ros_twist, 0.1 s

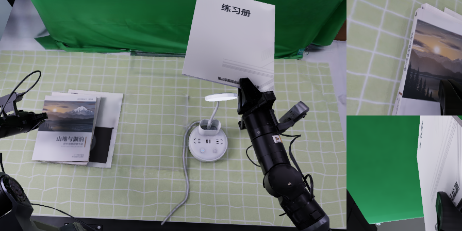R 367 -123 399, 95 30 -3, -7 12 -99, 5. L 355 474 95, 50 -15 -86, 26 -92 31, 0. Camera 54 17 949, 38 2 -93, 8 -100 1

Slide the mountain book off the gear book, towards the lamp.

right_twist: {linear: {x: 0.023, y: -0.254, z: -0.048}, angular: {x: 0.15, y: 0.17, z: -0.27}}
right_gripper: {position: 0.000}
left_twist: {linear: {x: 0.034, y: 0.171, z: -0.085}, angular: {x: 0.33, y: 0.27, z: -0.65}}
left_gripper: {position: 0.000}
